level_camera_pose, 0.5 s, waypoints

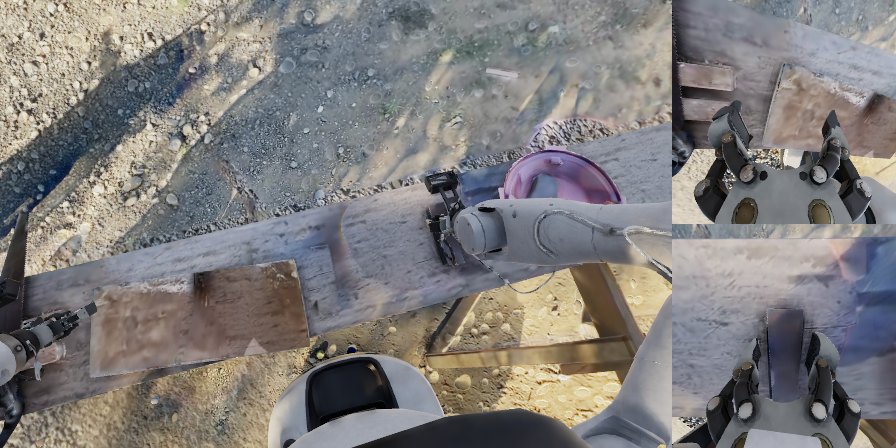R 266 883 271, -10 93 37, 97 0 25, 65. L -554 785 27, 0 91 42, 89 -19 40, 102. Camera 904, 0 96 28, 100 0 0
R567721318490593537597500525065 L362696257500591542589481540102

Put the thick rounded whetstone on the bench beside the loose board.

R571703319491593536597501522072 L362696257500591542590481540102
